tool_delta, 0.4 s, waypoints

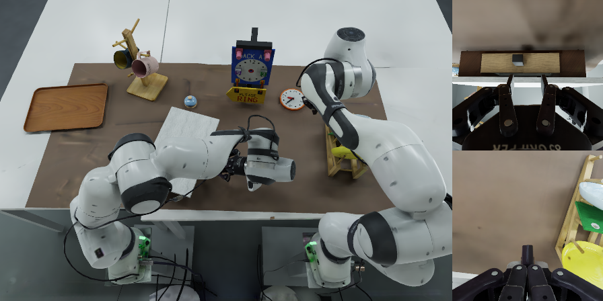R 318 851 582, 1 100 0, 99 -1 13, 1. L -48 1063 466, -79 53 31, -36 1 -93, 45. Camera 1145, 0 90 44, 100 0 0

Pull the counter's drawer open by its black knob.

R484498498501501502499 L519483526512496509501
